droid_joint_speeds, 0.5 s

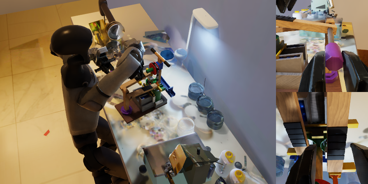R joints -144 -34 112 3 25 -32 57, 242 26 190, 18 5 -98, -20 98 1, 35. L joints 31 70 2 -21 -64 -30 -66, 144 116 150, 20 -98 4, -98 -20 1, 16. Camera -43 -771 1028, 22 63 -75, 94 -33 0

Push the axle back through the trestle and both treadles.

[0.15, -0.18, 0.10, 0.08, 0.18, -0.44, 0.26, 0.55, 0.02, 0.00, 0.01, 0.00, 0.00, 0.00, 0.00, 1.00]
